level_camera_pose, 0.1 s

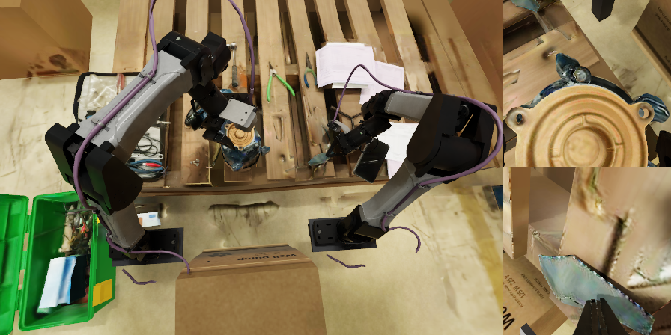R 300 699 228, -56 77 -30, 70 63 33, 0. L -12 528 231, 53 79 -31, -47 -3 -88, 90. Camera 722, 4 97 24, 100 -4 0
R575675307444577470570563533000 L497632308553579469453497412090

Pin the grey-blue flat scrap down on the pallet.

R575675308444578472570563533000 L497631308554579471454499411090
